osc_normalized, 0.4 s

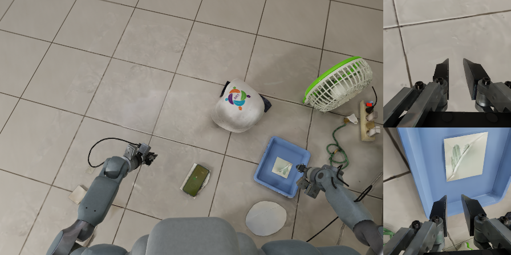R 395 -521 104, 42 5 -91, 47 84 26, 20. L 481 190 116, 41 -43 -81, -53 -83 17, 19. Camera 71 -8 1518, 37 1 -93, -3 -100 -2

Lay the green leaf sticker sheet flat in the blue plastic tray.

[0.003, -0.010, 0.010, -0.005, -0.002, 0.000, 0.60, 0.000, 0.000, 0.000, 0.000, 0.000, 0.000, 0.60]
